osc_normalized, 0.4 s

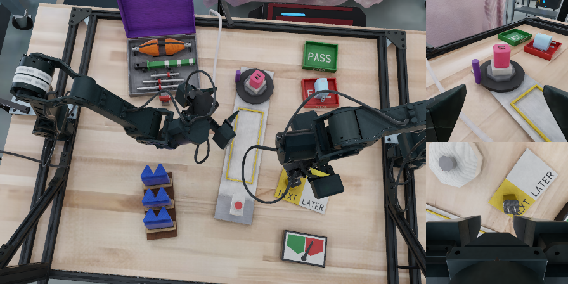R -61 -181 132, -2 5 -100, -94 -34 0, 42. L 86 22 90, 67 -64 -37, -69 -72 0, 79. Camera -258 27 964, 26 2 -97, 8 -100 0

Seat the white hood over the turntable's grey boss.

[0.405, -0.198, -0.042, 0.177, 0.046, -0.308, -0.05, 0.000, 0.000, 0.000, 0.000, 0.000, 0.000, -1.00]
